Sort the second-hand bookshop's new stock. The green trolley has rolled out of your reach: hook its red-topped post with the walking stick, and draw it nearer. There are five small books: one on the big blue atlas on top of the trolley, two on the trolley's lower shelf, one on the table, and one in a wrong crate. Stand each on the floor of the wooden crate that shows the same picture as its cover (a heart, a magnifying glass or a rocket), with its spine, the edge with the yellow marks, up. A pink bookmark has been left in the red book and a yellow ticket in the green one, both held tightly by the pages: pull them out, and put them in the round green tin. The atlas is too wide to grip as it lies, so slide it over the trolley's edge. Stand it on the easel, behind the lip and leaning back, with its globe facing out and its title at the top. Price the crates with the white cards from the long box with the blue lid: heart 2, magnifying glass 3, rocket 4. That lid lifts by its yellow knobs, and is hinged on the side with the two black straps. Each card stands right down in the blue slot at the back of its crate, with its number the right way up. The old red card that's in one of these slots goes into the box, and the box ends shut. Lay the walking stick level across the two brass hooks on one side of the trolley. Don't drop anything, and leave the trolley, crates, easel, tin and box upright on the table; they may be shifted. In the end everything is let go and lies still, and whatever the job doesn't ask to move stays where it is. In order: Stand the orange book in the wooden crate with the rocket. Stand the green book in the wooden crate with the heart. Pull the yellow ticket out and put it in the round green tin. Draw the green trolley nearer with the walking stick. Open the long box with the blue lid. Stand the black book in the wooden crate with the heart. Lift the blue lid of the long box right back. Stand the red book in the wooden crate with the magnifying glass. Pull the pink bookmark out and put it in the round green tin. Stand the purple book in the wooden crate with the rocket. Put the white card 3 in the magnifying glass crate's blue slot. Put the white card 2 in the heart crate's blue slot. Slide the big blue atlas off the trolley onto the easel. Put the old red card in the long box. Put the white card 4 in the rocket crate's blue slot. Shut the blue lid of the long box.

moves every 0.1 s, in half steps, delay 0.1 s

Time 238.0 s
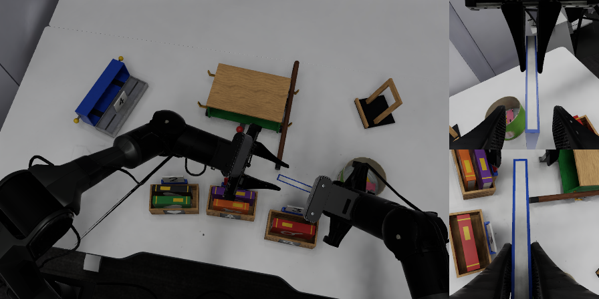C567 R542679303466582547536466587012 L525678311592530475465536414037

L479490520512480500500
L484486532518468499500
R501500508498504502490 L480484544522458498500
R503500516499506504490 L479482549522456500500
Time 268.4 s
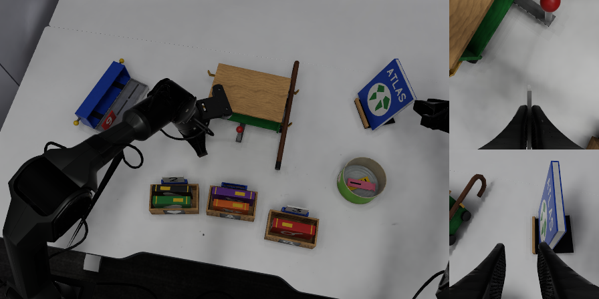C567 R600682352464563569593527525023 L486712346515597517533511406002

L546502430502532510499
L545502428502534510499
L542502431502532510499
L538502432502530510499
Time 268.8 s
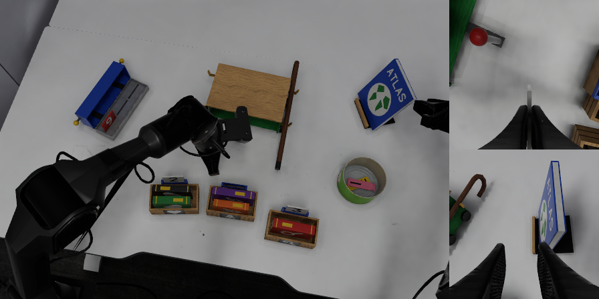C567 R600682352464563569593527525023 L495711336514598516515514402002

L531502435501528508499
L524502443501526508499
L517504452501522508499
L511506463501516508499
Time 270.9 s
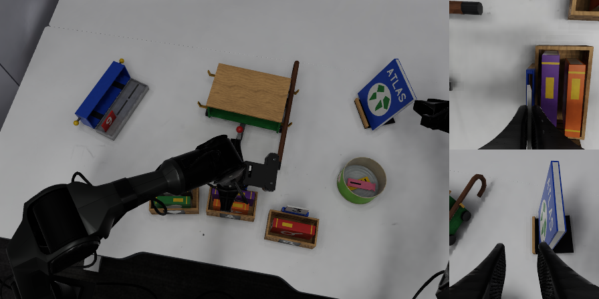C567 R601682352464563569593527525023 L505709318512598515486517402002

hold
L502502500
L504504501
L506510501
L509514502
L509514502
L507514503
L507514503
L507512503
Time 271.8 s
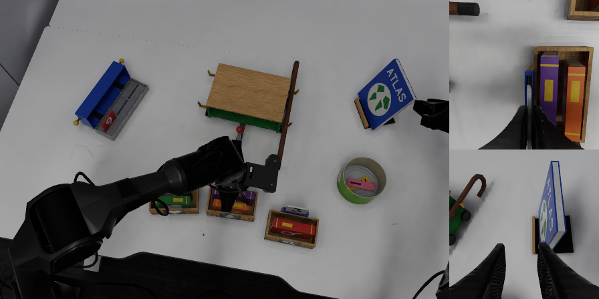C567 R601682352464563569593527525023 L505710318512598515486517402002

L504510501
L502510502
L502510502
L502510502
L502508502
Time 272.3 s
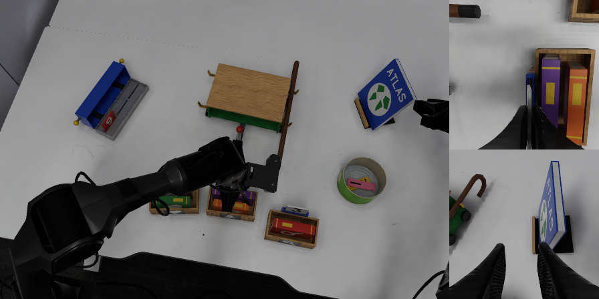C567 R601682352464563569593527525023 L506711318513598515486517403002

L500504500
hold
hold
hold
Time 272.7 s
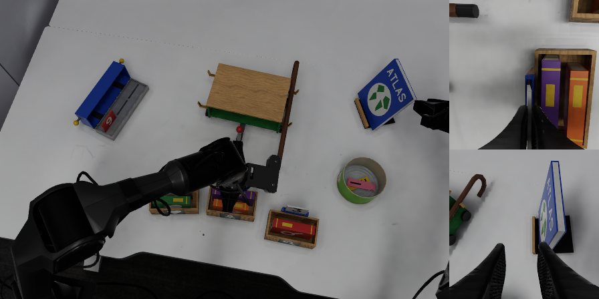C567 R601682352464563569593527525023 L506712318512598515486517402002

hold
L502504502500500498498
L505508503501500496498
L502510502
L500510500
L496510491496500503499
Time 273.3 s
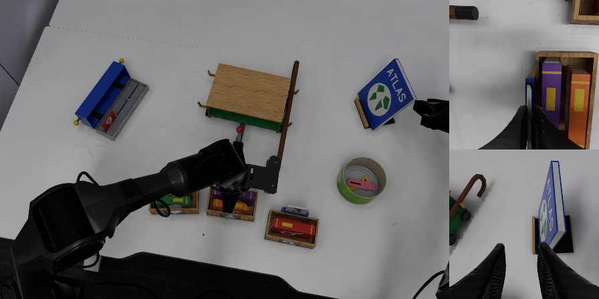C567 R601682352464563569593527525023 L506713318514598516486518403002

L495510485493502503498
L495508483483504505498
L494506481474504505499
L506502491471504499498
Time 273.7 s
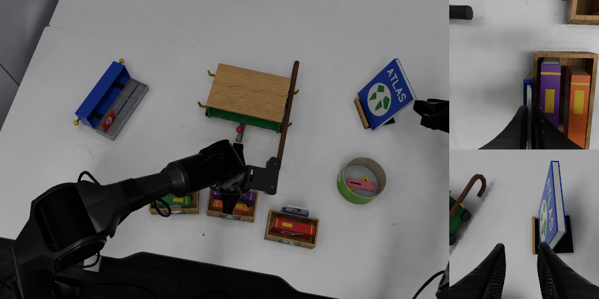C567 R601682352464563569593527525023 L506714317514598513486515402002

L518498501475504495498
L522494510482504481498
L525492516490504467499
L513494516492502469498
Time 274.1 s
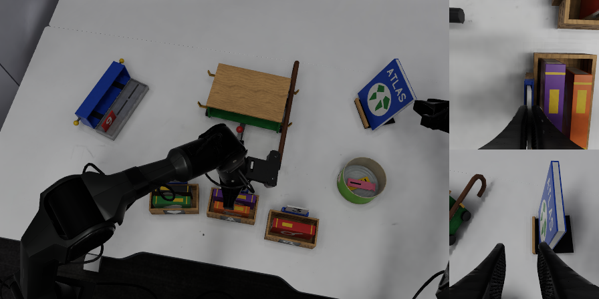C567 R601682352464563569593527525023 L508715318517599500484503401002

L503496514493500475498
L496492511495498483498
L496492509497498486498
L491494508499498492498
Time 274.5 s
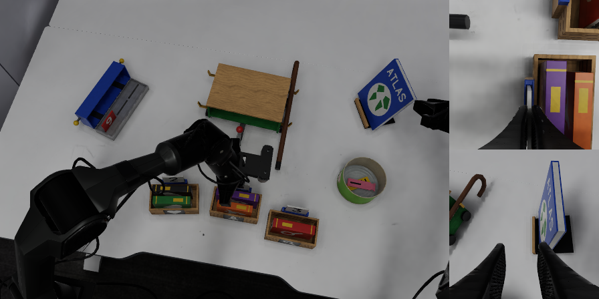C567 R601682352464563569593527525023 L508717319528596496485500401002

L487496508500496498499
L485498507499496504498
L485500507
L487498507
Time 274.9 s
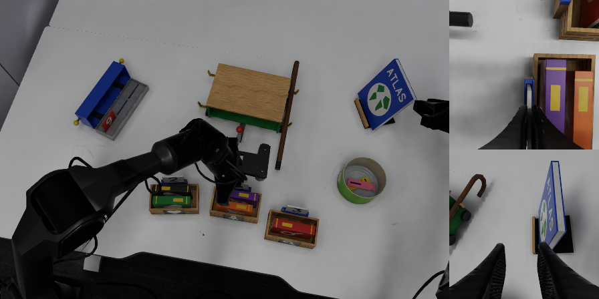C567 R601682352464563569593527525023 L507717319529596496486500401002

L489498506
L489498504
L489498506
L489498506
L489498506
L491498504
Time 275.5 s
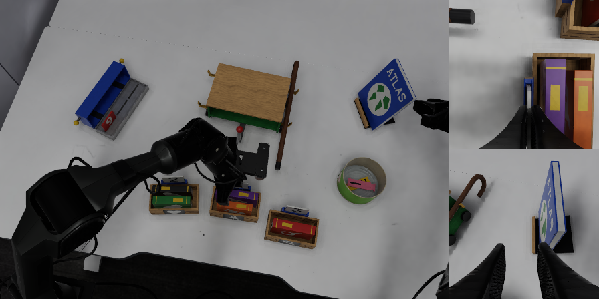C567 R601682352464563569593527525023 L507717320529596496487500401002

L494498501
hold
hold
hold
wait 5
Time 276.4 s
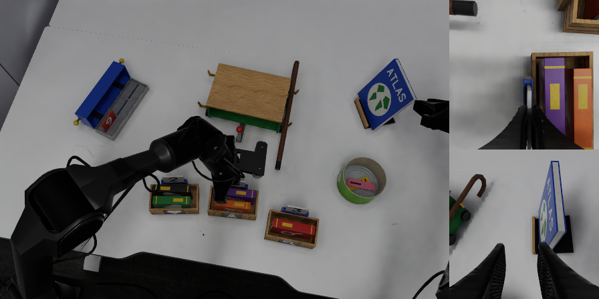C567 R601682352464563569593527525023 L506717320528596496487500401002

hold
L502500500500500500514
L502500498500500500507
hold
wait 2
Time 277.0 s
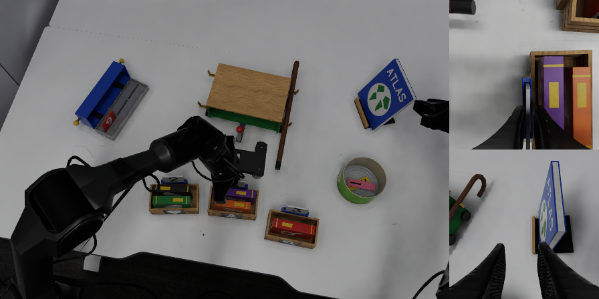C567 R601682352464563569593527525023 L505717320527596496487500401008

hold
hold
L498496502500500500511
L496492503500500500511
L488470502500500500507
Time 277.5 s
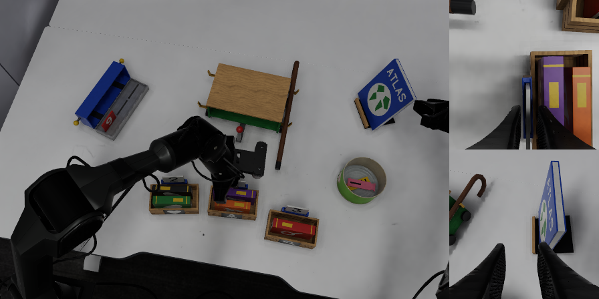C567 R601682352464563569593527525023 L505716320527596496487500401015

L484448501
L483450505
L487460508500498498500
L475472529501490496500
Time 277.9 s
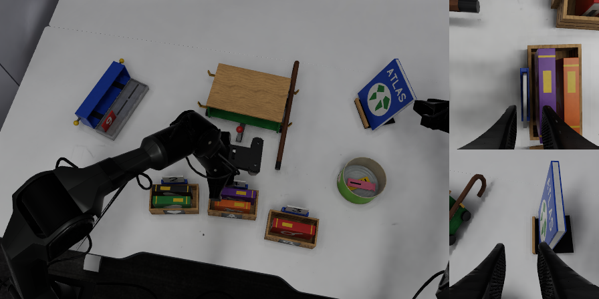C567 R601682352464563569593527525023 L502710320527596495486499401020

L462478548500482492500
L448482559500476490500
L442488558500474488500
L443490555500474488500
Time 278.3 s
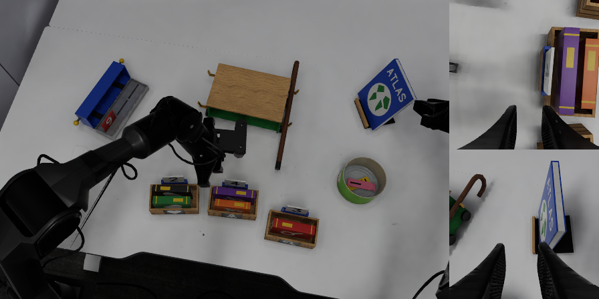C567 R601682352464563569593527525023 L495707327530595498497499400020

L445488555502474487500
L443488554504474487500
L441490552504474487500
L438492550504472487505
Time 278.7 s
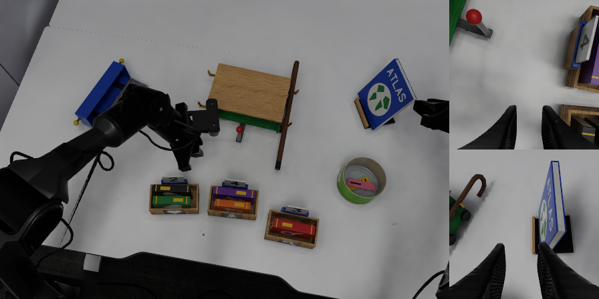C567 R601682352464563569593527525023 L484705336534594504512500401020

L436494551504472487505
L434494549504472489500
L434494547504472489500
L431496542504472489500
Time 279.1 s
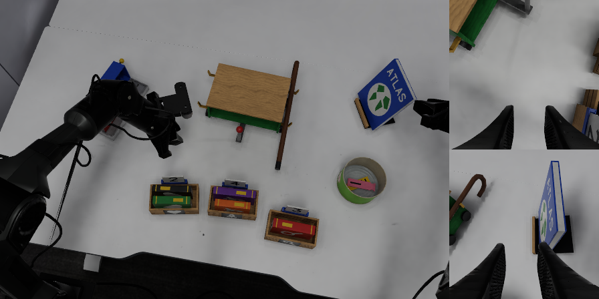C567 R601682352464563569593527525023 L472705344538592510527500404024

L430498540506472491500
L427500536506470491500
L425502536506470491500
L425502533505470493500
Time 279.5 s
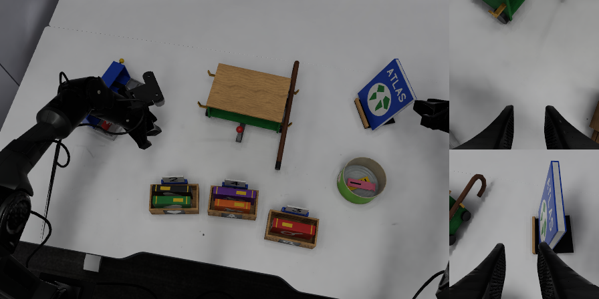C567 R601682352464563569593527525023 L459705349539590518543500410024

L422502531505470493500
L422504527505470493505
L421506525505470493505
L421508521505470495500
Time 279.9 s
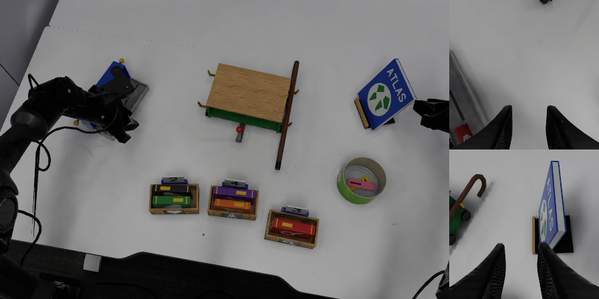C567 R601682352464563569593527525023 L445706353538589526557500418028

L420508519505470495500
L417510516505470495500
L417510512505468495500
L416512508506468497500
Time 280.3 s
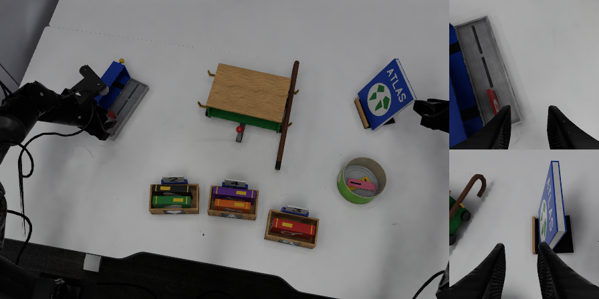C567 R601682352464563569593527525023 L431708355534588533570499429029

L418512505506468497500
L446508506504478499500
L452508505504482499500
L454508503504482499500
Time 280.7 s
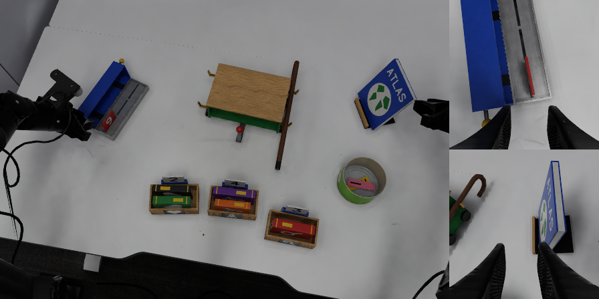C567 R601682352464563569593527525023 L419710355530587539580499440029

L451508501504482497500
L464506503504484497500
L470504504504488499505
L474504501502488500505
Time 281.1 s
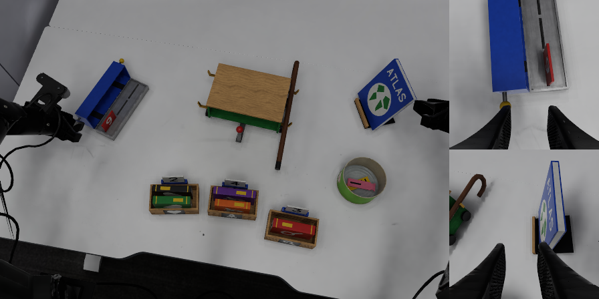C567 R601682352464563569593527525023 L413711354527587541584499446029

L474504501502488500500
L478504502502490500500
L480504502502490500500
L480504502502490500500
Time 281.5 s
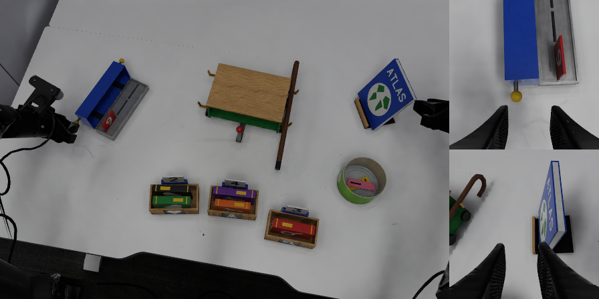C567 R601682352464563569593527525023 L409712354525587542587499450033

L480504502502490500500
L482502503504492499500
L489500504504494499500
L493500505
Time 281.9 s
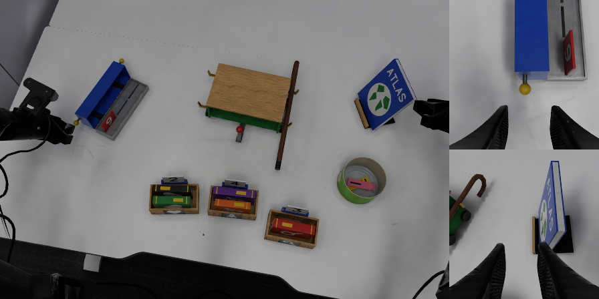C567 R601682352464563569593527525023 L406712353523587543589499454033

L497500507
L497500505
L497500505
L497500505
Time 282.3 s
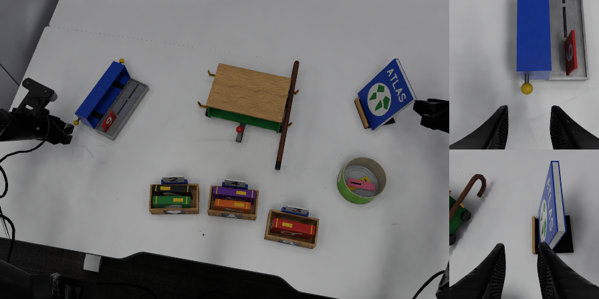C567 R601682352464563569593527525023 L406712353523587544589499454033

L497500505
hold
hold
hold
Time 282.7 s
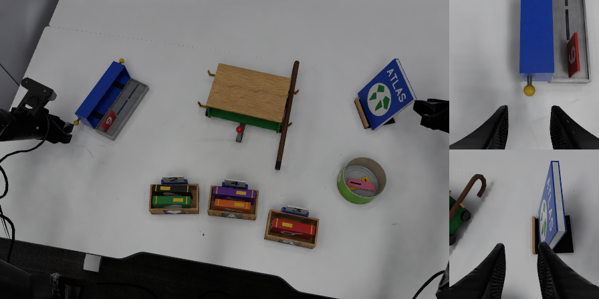C567 R601682352464563569593527525023 L405712354523586545589500455033

hold
L503508504
L505514505
L510528512
L513540514496502499500
L512536512
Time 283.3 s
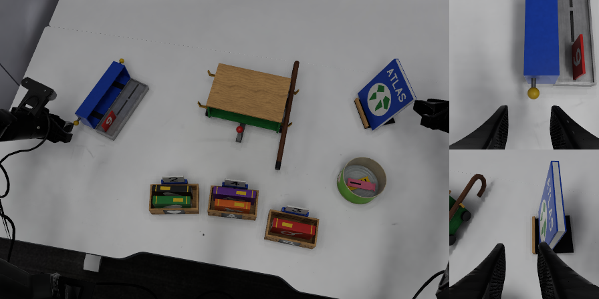C567 R601682352464563569593527525023 L405714355522586546590500456033

L512532512
L513524514
L511522516
L511520516
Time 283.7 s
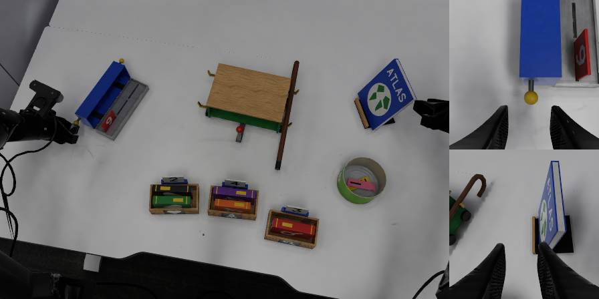C567 R601682352464563569593527525023 L406719356523587544590499456033

L509516515
L509514515
L509512515
L509512517
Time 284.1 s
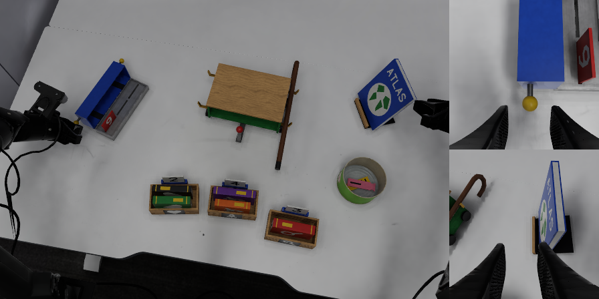C567 R601682352464563569593527525023 L407722357523587544590499456033

L507508515
L507504513
L506500511
L506500511
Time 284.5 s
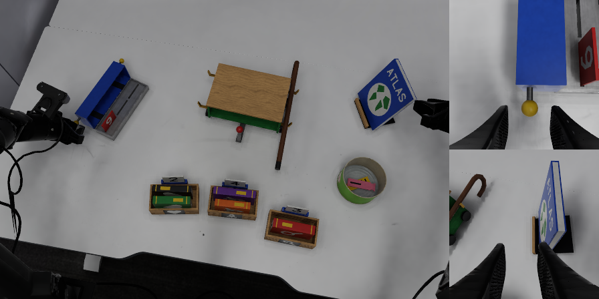C567 R601682352464563569593527525023 L408724358523587544590499456033

L504500509
L504498509502502500467
L503498507502502500467
L503500504500502500482
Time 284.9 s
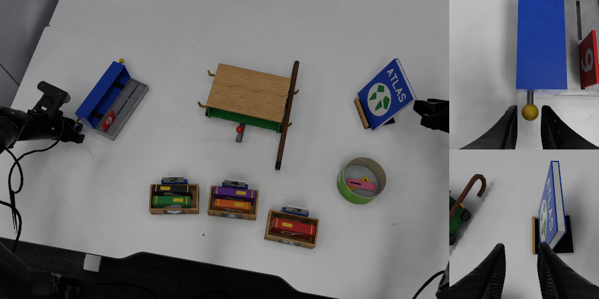C567 R601682352464563569593527525023 L408724358523587544589499455018

L503500504500500500489
L502500502500500500489
L502500500500500500489
hold
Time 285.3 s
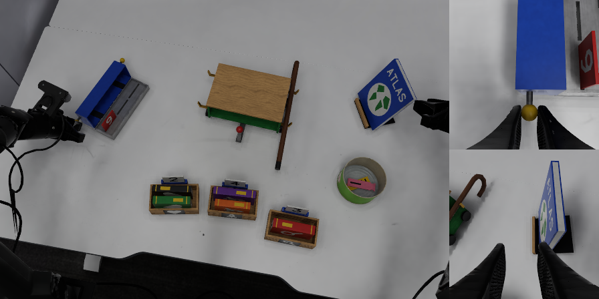C567 R601682352464563569593527525023 L408724359523587544589499455012

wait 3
L509494496
L517488493
L530480484
L538474476
L543482471
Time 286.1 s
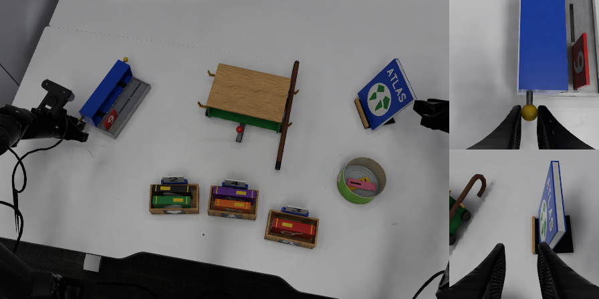C567 R601682352464563569593527525023 L411722358523587544589499455012

L543490469
L538502473
L530508476
L525508481
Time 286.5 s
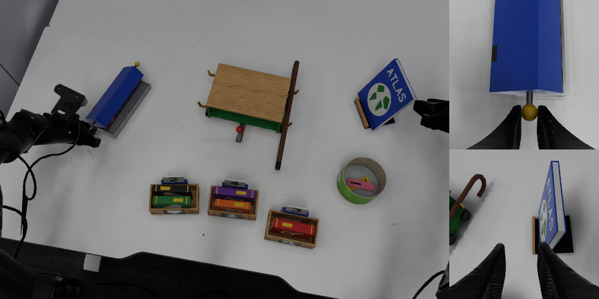C567 R601682352464563569593527525023 L419722354523587543589499454012

L517510484
L512512488
L508512488
L508512488
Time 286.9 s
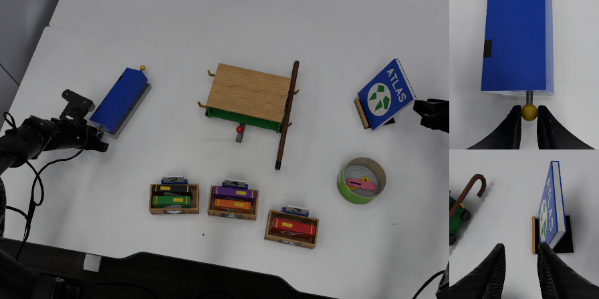C567 R601682352464563569593527525023 L422724353523587544589499455012

L506510491
L504514491
L504516491
L502514491
